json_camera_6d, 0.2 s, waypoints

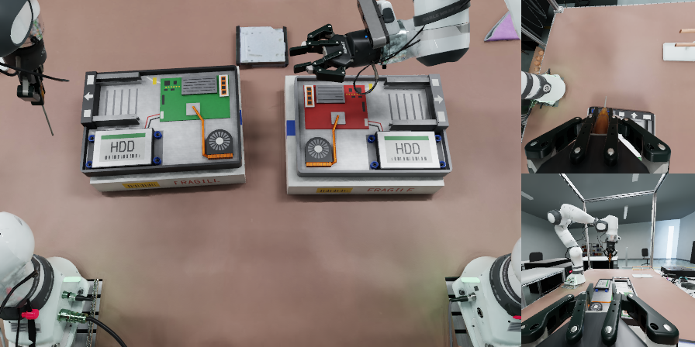R 78 -244 885, -98 18 -1, -17 -92 35, 39. L -469 -167 871, -24 46 85, -13 -89 44, 24. Camera 1042, 0 -35 -94
{"right": {"position": [0.078, -0.244, 0.885], "rotation": [-0.052, -0.351, -0.935, -0.172, -0.919, 0.354], "gripper": 0.039}, "left": {"position": [-0.469, -0.167, 0.871], "rotation": [-0.961, 0.006, -0.277, -0.133, -0.888, 0.441], "gripper": 0.024}}

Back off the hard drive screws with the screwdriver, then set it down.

{"right": {"position": [0.078, -0.244, 0.885], "rotation": [-0.052, -0.350, -0.935, -0.172, -0.919, 0.354], "gripper": 0.040}, "left": {"position": [-0.491, -0.200, 0.891], "rotation": [-0.912, -0.013, -0.409, -0.208, -0.846, 0.491], "gripper": 0.000}}
